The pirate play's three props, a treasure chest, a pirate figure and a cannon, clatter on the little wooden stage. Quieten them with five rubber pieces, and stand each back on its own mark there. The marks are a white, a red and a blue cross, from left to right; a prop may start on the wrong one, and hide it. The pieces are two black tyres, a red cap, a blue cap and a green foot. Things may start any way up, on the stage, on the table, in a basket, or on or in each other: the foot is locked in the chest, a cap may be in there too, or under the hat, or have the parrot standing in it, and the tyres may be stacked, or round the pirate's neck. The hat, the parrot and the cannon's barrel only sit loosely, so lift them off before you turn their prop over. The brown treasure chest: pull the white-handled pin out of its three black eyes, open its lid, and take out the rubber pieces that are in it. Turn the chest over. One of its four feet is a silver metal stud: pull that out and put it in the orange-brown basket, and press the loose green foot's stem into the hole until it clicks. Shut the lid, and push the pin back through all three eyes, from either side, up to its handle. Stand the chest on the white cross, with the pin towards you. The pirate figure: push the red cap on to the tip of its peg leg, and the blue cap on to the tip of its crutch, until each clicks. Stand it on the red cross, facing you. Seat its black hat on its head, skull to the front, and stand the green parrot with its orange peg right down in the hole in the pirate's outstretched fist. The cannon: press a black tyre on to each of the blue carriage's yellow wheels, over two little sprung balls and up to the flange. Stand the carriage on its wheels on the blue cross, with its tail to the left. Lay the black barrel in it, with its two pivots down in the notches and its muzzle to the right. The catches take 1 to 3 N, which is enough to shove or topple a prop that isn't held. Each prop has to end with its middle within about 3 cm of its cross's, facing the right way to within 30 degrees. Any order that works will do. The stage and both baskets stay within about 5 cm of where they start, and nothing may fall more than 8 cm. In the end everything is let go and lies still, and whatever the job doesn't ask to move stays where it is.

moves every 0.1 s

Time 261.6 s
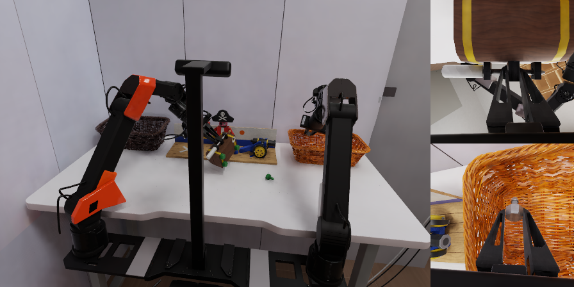C524 R596605511502574567594521474019 L501597477577559478554457572012

R522524510497505495490
R514522505498503497490
R507519502
R503517500
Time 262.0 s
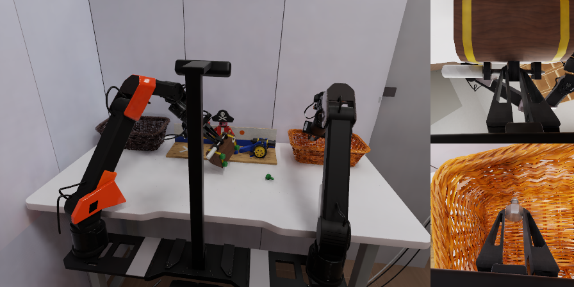C524 R600612513507575566594518470019 L501597477577559478554457572012

R501516499
R501510499
R501508499
R501507499
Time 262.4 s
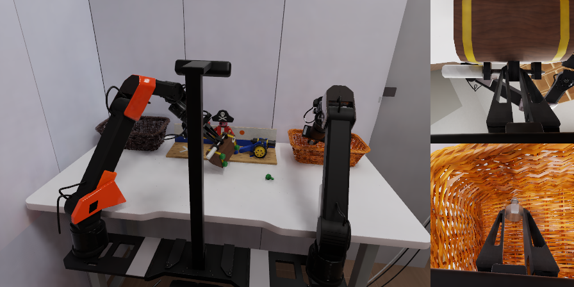C524 R600616513507575566594518470019 L501597477577559478554457572012

R501508499
R501508499
R501507499
R501508499
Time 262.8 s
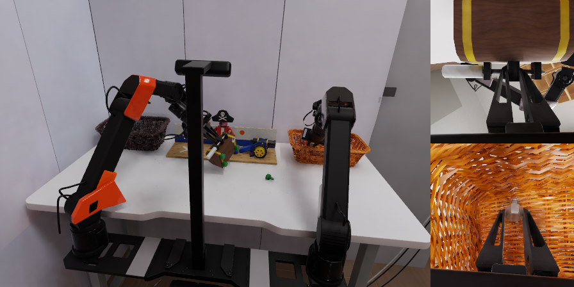C524 R600619513507575566594517470019 L501597477577559478554457572012

R501506499
R501504499499500500518
R501501499499500500518
R501500500500500500515
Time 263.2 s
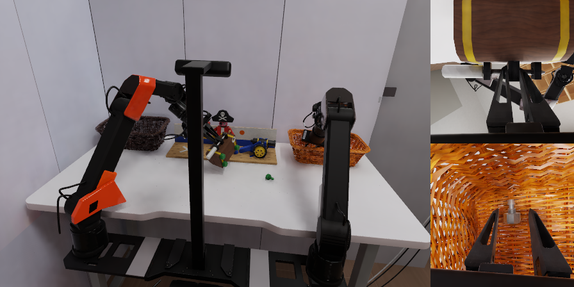C524 R600621513507576565594517470034 L501597477577559478554457572012

hold
hold
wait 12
R499492493
R498485487
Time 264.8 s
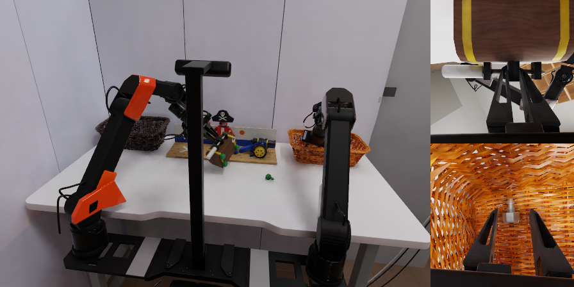C524 R600621512507576564594517470036 L501597477577559478554457572012

R498480482
R498474482
R496479487499503501500
R493484492497507503500
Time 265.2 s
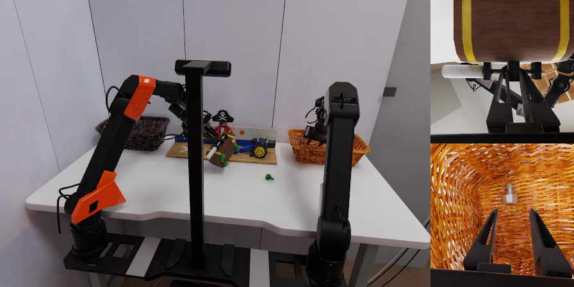C524 R600614506508577563592518466036 L501597477577559478554457572012

R489485494495512505506
R483484494494514506506
R480483494495514507500
R481484493495515508500
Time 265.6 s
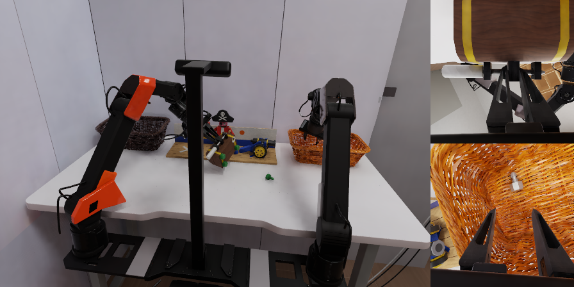C524 R595609503513583554581523446041 L501597477577559478554457572012

R482486491495515509500
R482487491496515508500
R482489490496516508500
R481491490497516509500
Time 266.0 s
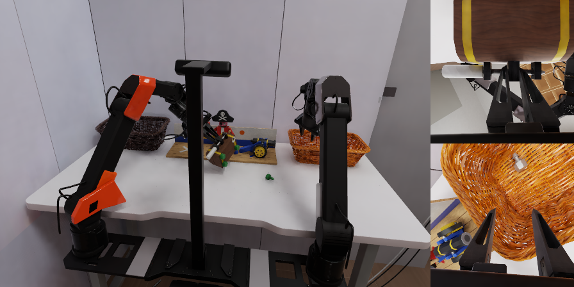C524 R589603499514587547562529427041 L501597477577559478554457572012

R481493491497515509500
R481496490496515508500
R481497490496515508500
R480499489496515509500
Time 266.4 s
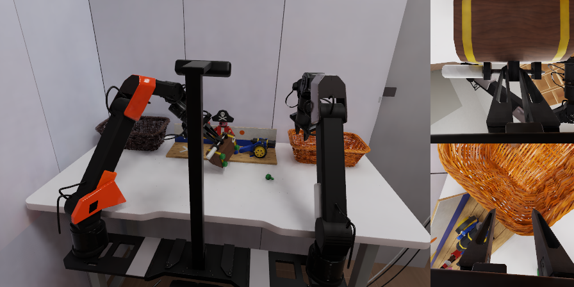C524 R582601495512591540539533414041 L501597477577559478554457572012

R481500489496516508500
R481500489496516508500
R480502489495515508500
R481503488495516508500
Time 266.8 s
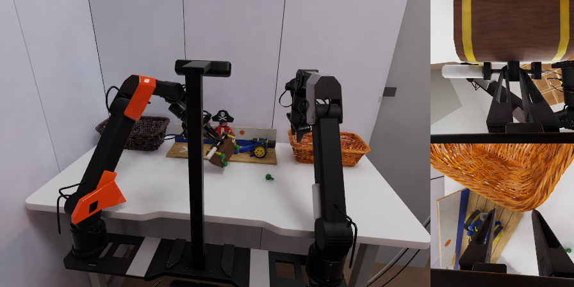C524 R575601490510594533513532406041 L501597477577559478554457572012

R480504489495516507500
R479505488495516507500
R479506488494516507500
R479507486494516506500
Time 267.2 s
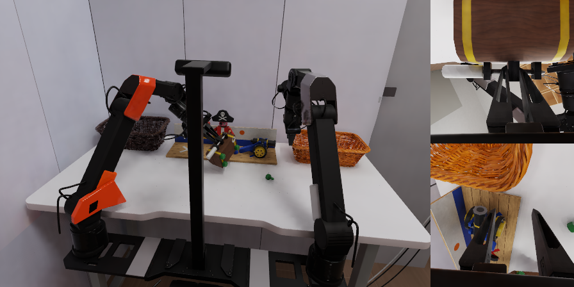C524 R568603486507597525486526404041 L501597477577559478554457572012

R479508487494516505500
R479508485493515505500
R480510484492516504500
R480510484492516504500
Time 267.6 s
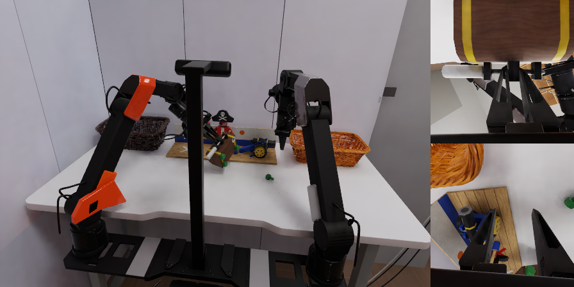C524 R560605480505599515461516409041 L501597477577559478554457572012

R479510483492516503500
R479511483492517501500
R479512481491516500500
R480513480491515499500
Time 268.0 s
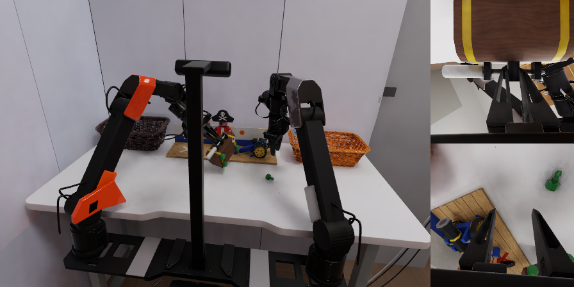C524 R553609474505600504439507421041 L501597477577559478554457572012

R488509487494509499500
R490508487495507498500
R490509486494509498500
R490509485494508497500
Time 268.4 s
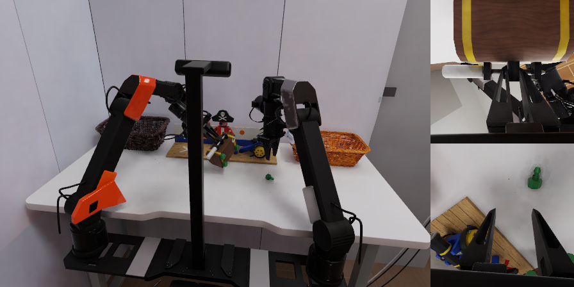C524 R548612469507600497429503429041 L501597477577559478554457572012

R491507488495505498500
R495508491496503498500
R497508493497503498500
R497508493497503498500
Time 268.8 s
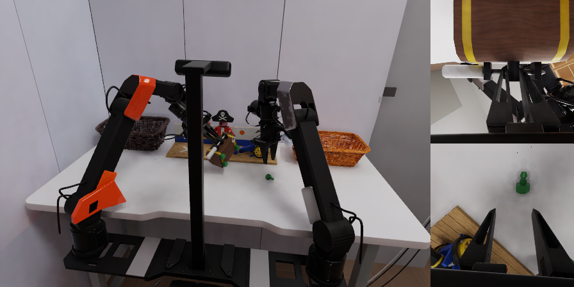C524 R547614466508599492426501433041 L501597477577559478554457572012

R497507494498502498500
R497508494498502498500
R497507494498502498500
R498504495
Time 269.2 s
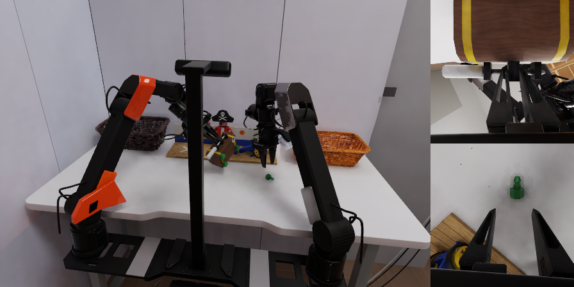C524 R546616464510599490424501435041 L501597477577559478554457572012

R499502498
hold
hold
hold
R499509498500499500500
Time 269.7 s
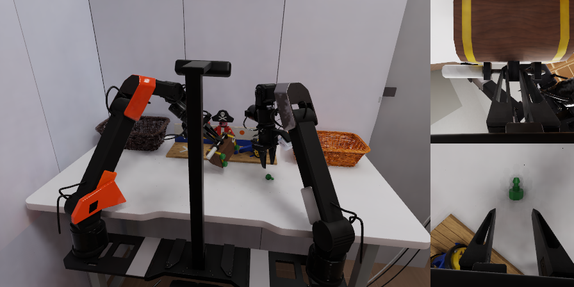C524 R546617464510599490424501435041 L501597477577559478554457572012

R498516497500498500500
R499515495500497500500
R500512496
R501509497
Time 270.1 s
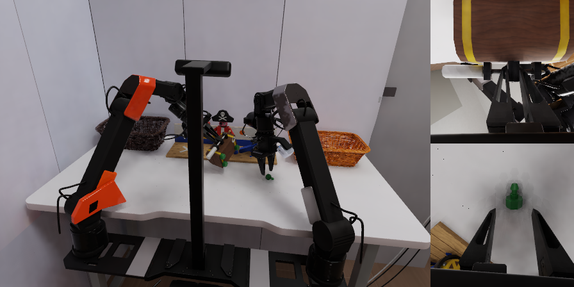C524 R545624463511599490425501434041 L501597477577559478554457572012

R501508497
R501508497
R501505498
R501504498
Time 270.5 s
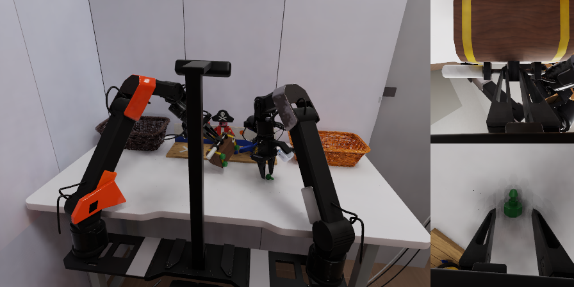C524 R545627463511599489425501434041 L501597477577559478554457572012

R501505499
R502506499
R502504499500500500460
R501501499499500500460
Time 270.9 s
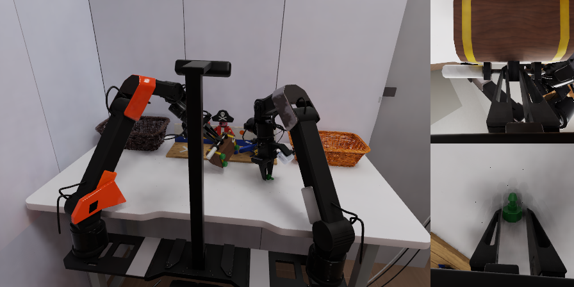C524 R545629462510599490425501433023 L501597477577559478554457572012

R500500499500500500473
R500500500500500500482
R500500500500500500482
R500500500500500500482
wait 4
R500494500 L500495492503504498490
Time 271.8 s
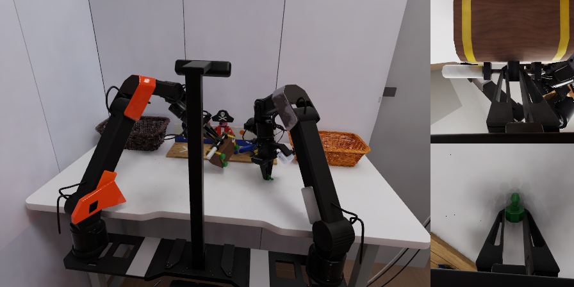C524 R545628462511599489425501433019 L501597476577559478554456572012

R500488499 L501490484505507496490
R499485500 L500485473507510495490
R499484501 L501482465509513494490
R499487501 L500484470507510494490
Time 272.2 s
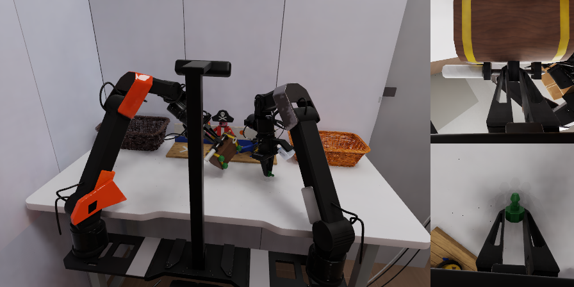C524 R546624462511599489425500433019 L501594467577557472560448560012

R500485496501497502490 L500488470506510495490
R501483490502494503490 L499491466507512495490
R501482488502494503490 L500492466506512495490
R500478484502491504490 L500493465506512494490
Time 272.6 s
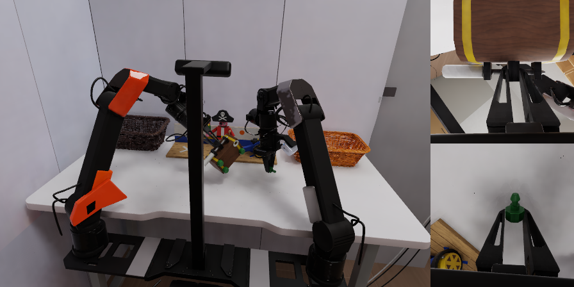C524 R546618459509599491431500428019 L500592455576555464565440547012

R499475480503487505490 L500495463506513493490
R498475480503488504490 L499496465504512494490
R498475479504488504490 L499496465503512493490
R497476478504486505490 L500495464504513491490
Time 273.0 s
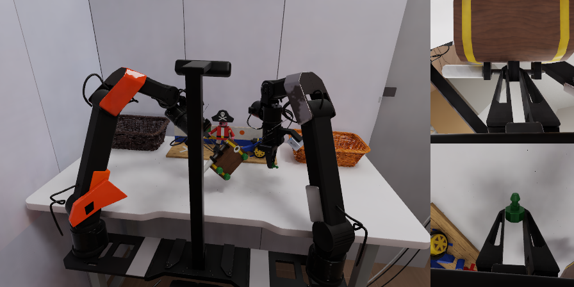C524 R545610452505600495445499417019 L500592442574550454566432532012

R497481481504488504490 L500496469503511492490
R497481481505487504490 L500495469502511491490
R496481478505484505490 L500493466502513488490
R497484483504489504490 L499494473501510491490
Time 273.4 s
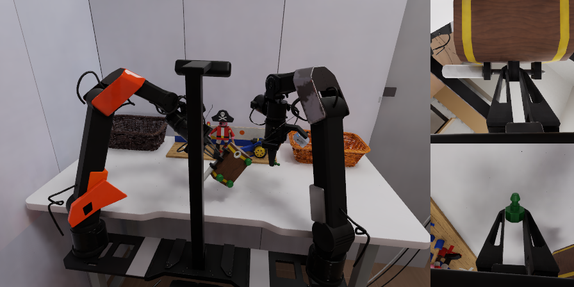C524 R544604445500600501462501408019 L500590429571542443561424521012

R497484483505489504490 L499494479501508492490
R496484479505484504490 L499493480501508491490
R495483476506481504490 L499495486501505494490
R495482477507481505490 L499497493501502497490
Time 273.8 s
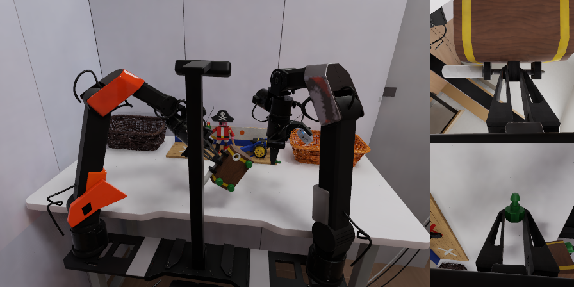C524 R542599437495600506483506402019 L500589423569536438557419516012

R495485478507482505490 L500498499
R496486478507482504490 L500498500
R495488479507481504490 L500498500
R495488480507481504490 L500498500
